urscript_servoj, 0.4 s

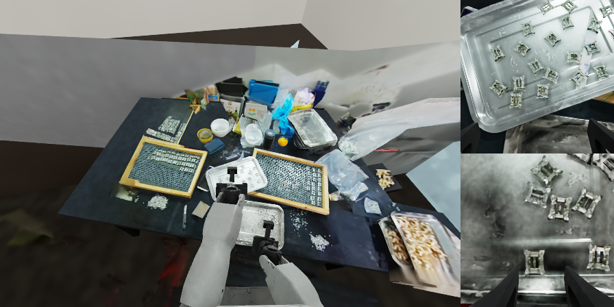R joints 21 -10 26 95 -42 -30 -41, 342 -86 31, 45 -2 -89, -18 -98 -7, 39. L joints -3 -4 -17 -89 14 50 -23, 547 45 137, 56 -3 -83, -4 -100 0, 89. Torso joints -100. Base. Camera 160 62 943, 59 -1 -81, -1 -100 1
servoj([0.3675, -0.1804, 0.4493, 1.6614, -0.7283, -0.5323, -0.7132]) # right
rq_move(145) # right
servoj([-0.0557, -0.0649, -0.2937, -1.5471, 0.2485, 0.8733, -0.3992]) # left
rq_move(3) # left
set_torso([-0.100])
set_base([0.000, 0.000, 0.0000])

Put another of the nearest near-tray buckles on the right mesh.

servoj([0.3641, -0.1529, 0.4337, 1.6304, -0.6900, -0.5268, -0.6794]) # right
set_base([0.000, 0.000, 0.0006])
